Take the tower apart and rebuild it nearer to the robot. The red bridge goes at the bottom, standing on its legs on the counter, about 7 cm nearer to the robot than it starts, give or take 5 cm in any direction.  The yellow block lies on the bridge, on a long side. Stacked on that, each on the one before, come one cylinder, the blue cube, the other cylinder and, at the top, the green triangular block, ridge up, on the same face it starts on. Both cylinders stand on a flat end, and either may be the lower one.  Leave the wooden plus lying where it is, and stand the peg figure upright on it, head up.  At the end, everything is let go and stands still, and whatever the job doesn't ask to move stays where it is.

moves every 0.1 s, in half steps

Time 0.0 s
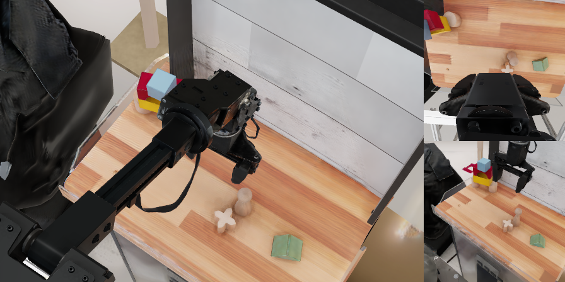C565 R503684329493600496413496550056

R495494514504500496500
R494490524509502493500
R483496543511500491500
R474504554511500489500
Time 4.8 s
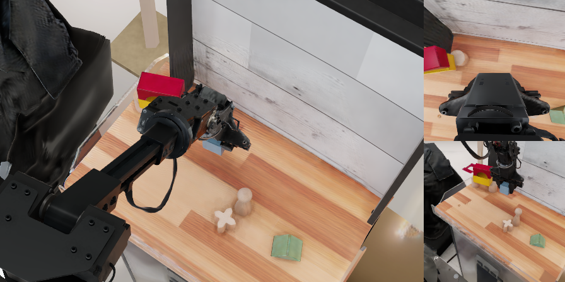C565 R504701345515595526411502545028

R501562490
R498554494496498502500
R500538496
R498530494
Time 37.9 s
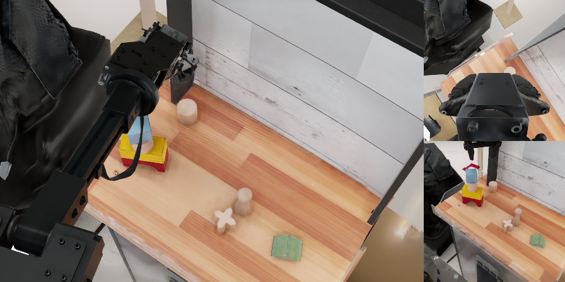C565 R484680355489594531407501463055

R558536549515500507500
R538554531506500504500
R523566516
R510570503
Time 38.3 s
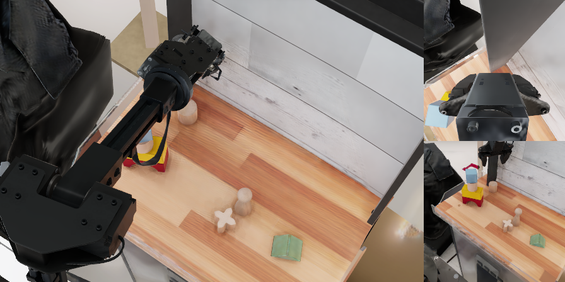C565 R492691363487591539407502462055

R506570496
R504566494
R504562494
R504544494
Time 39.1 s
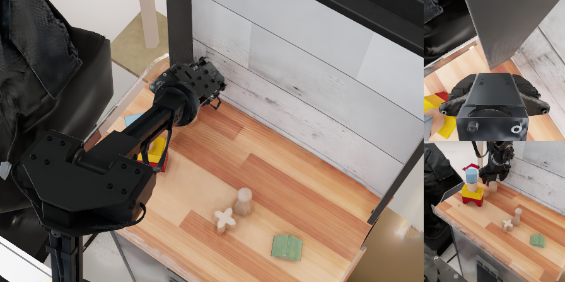C565 R492705363486592538407501462055

R504500498
R504500498
R506500498
hold
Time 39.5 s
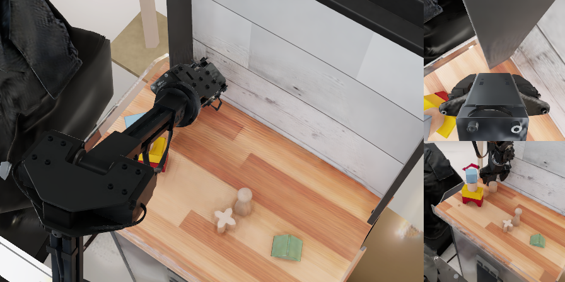C565 R492705363486591538407501463055

hold
hold
hold
R494510500500498500500
R490518501498494498500
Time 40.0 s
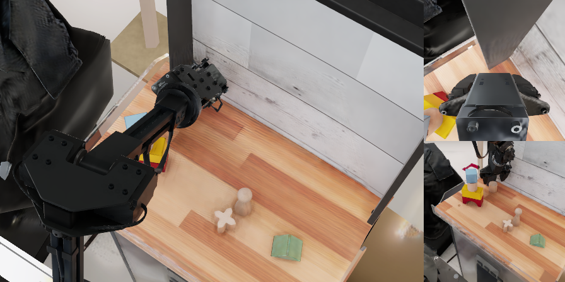C565 R492706363486591539407502463055

R496528500498498500500
R504532498500504502500
R498528498498500502500
R490522499498494498500
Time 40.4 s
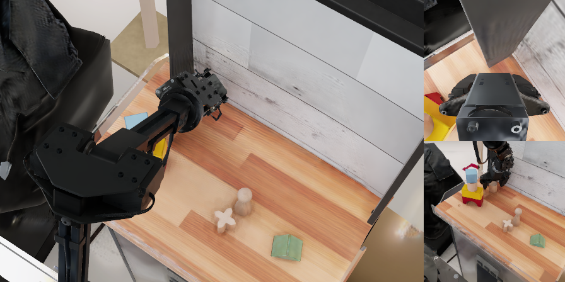C565 R492711363485591538407501463055

R492514499498496498488
R492506501500496498488
R498504500500498500471
R494502502500498500477
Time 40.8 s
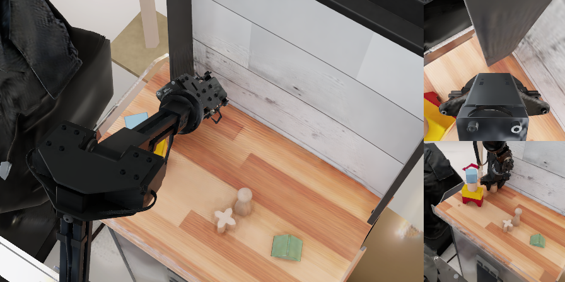C565 R493713363487591538408502462031

R496502500498498500488
R496502500498498500494
R498484504500500500494
R500464506502500500494
R500440506502498498504
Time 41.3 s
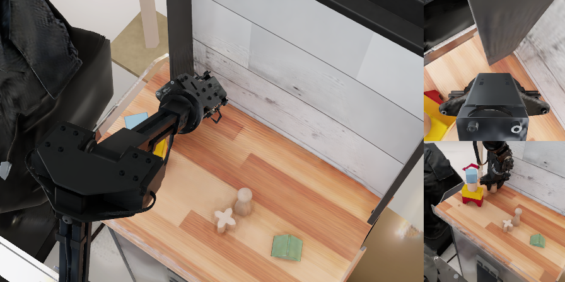C565 R492711362486592536408501461028

R500422506
R505402508504500496500
R510392505504502496500
R508392501506502496500
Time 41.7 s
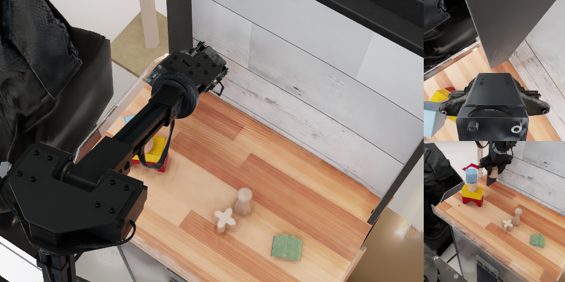C565 R492695362486592536408501461028

R504392496506502496500
R483408481502506496500
R467422467500508496500
R457444454502508496500
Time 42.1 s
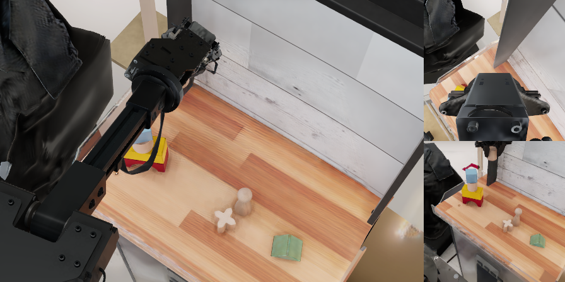C565 R489679358488592538406502467028

R450468448502510498500
R450494446502512498500
R454508448504512498500
R463512459502508498500
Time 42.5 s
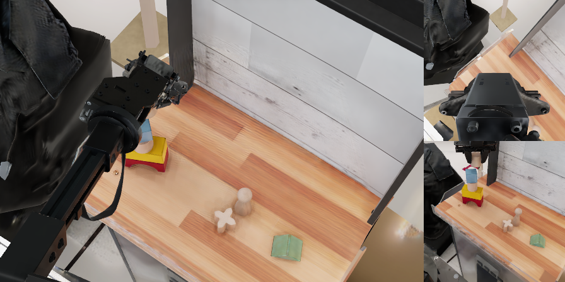C565 R480680347491592538403500476028

R476506474502506496500
R489500489
R494494496
R500492500
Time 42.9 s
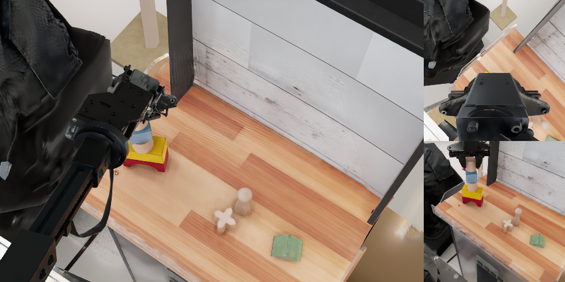C565 R478682345492592539402501478028

R500492500
R502492500
R500492500
R498496500
hold
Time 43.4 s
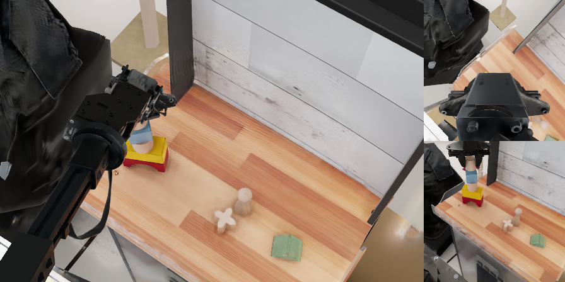C565 R478681345493592539403502478028

hold
hold
R500510500500496498500
R500522500498492498500
R500522498
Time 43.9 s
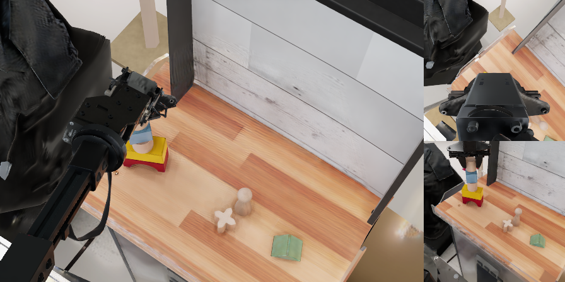C565 R478682345494591540403503477028

R498518500
R502514500498504502500
R504510498500508506500
R502510498498506506528
